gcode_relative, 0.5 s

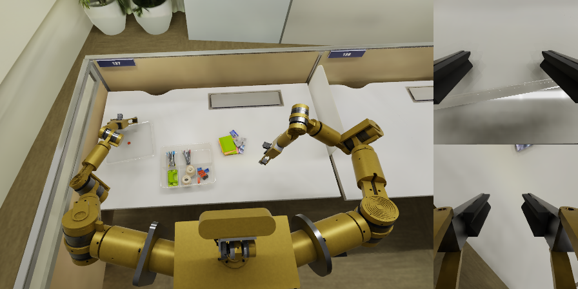R 404 -219 160, 15 14 -98, 82 -57 4, 43. L 787 564 17, 70 -1 -71, 0 -100 1, 87. Camera -86 43 1266, 46 -2 -89, -5 -100 -1

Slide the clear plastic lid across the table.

T1 G91 G1 X0.0 Y0.0 Z0.0 A0.0 B0.0 C0.0 S45.0
T2 G91 G1 X-0.1 Y0.6 Z-4.7 A0.0 B0.0 C0.0 S86.2
